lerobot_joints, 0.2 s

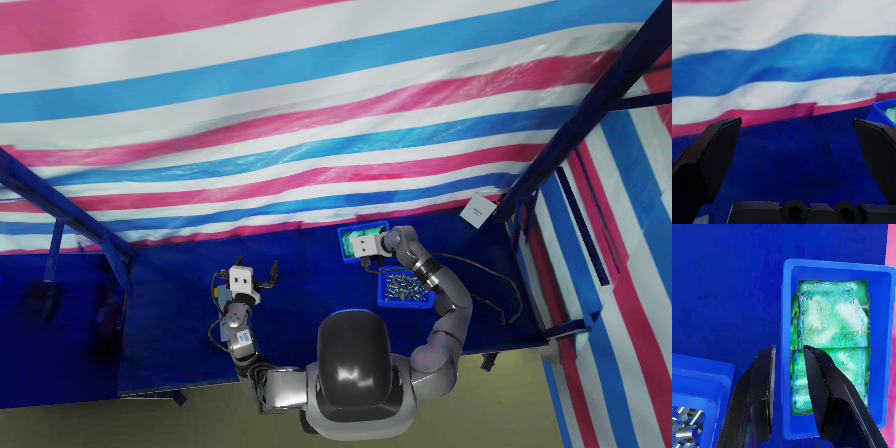R joints -63 -38 46 17 0 24 67, 327 -70 74, 7 43 -90, 99 8 12, 20. L joints -11 24 36 -46 -20 71 -27, 298 212 177, 92 -24 -31, -23 -97 6, 82. Camera -11 32 1153, 37 -2 -93, -8 -100 -1
{"right_j1.pos": -62.5, "right_j2.pos": -37.8, "right_j3.pos": 45.8, "right_j4.pos": 17.4, "right_j5.pos": 0.5, "right_j6.pos": 24.1, "right_j7.pos": 67.2, "right_grip.pos": 24, "left_j1.pos": -11.3, "left_j2.pos": 24.3, "left_j3.pos": 35.6, "left_j4.pos": -46.2, "left_j5.pos": -20.5, "left_j6.pos": 70.8, "left_j7.pos": -27.1, "left_grip.pos": 100}

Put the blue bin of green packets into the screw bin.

{"right_j1.pos": -61.2, "right_j2.pos": -34.5, "right_j3.pos": 47.2, "right_j4.pos": 26.0, "right_j5.pos": -1.0, "right_j6.pos": 17.7, "right_j7.pos": 64.4, "right_grip.pos": 25, "left_j1.pos": -11.3, "left_j2.pos": 24.3, "left_j3.pos": 35.6, "left_j4.pos": -46.2, "left_j5.pos": -20.5, "left_j6.pos": 70.8, "left_j7.pos": -27.1, "left_grip.pos": 100}
